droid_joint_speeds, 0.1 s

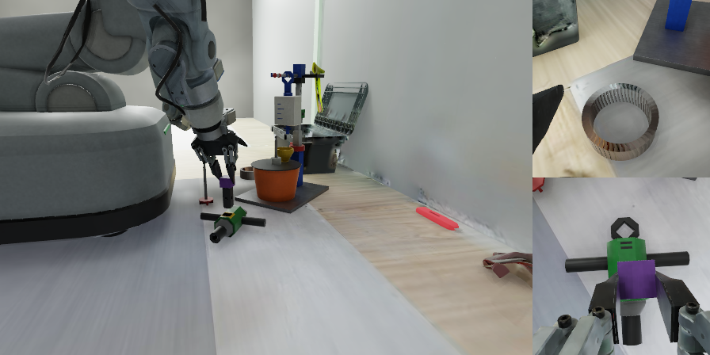R joints -32 11 -74 114 33 -7 7, 173 -221 134, 25 42 -87, 88 -48 3, 26. L joints 71 -29 39 -87 -38 -36 -20, 279 248 108, 77 -41 -48, -48 -88 -2, 101. Camera 107 -903 331, 21 94 -27, 98 -22 0

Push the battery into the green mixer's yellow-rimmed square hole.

[-0.01, 0.00, 0.00, 0.00, 0.00, 0.00, 0.00, 1.00, 0.02, -0.28, 0.05, 0.60, -0.05, -0.28, 0.17, 0.00]
